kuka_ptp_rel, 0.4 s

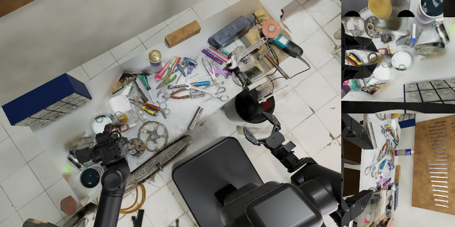R joints 74 -10 -6 -145 -7 -9 3, 268 -241 155, 95 13 -28, 15 -99 3, 108. L joints -77 72 -77 -111 170 -31 72, 527 362 183, 29 -4 -96, 94 -18 29, 33. Camera 397 134 1110, 8 -5 -100, -49 -87 0

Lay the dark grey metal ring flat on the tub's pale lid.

L: PTP_REL {A1 5.36, A2 -2.38, A3 7.34, A4 11.55, A5 -0.74, A6 4.26, A7 -0.88}
L: GRIP(28.3)
